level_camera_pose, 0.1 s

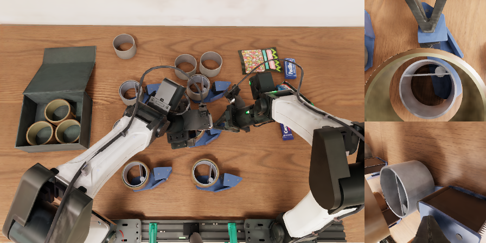R 117 713 238, -72 69 -2, 69 72 3, 0. L 31 671 222, 51 84 19, 13 14 -98, 86. Camera 777, 1 94 33, 100 -1 0
R529678309428569498569572503000 L508668305551584519513514402086

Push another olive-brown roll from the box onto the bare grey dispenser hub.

R530681308431572496572569501000 L507673305548586519514514402069
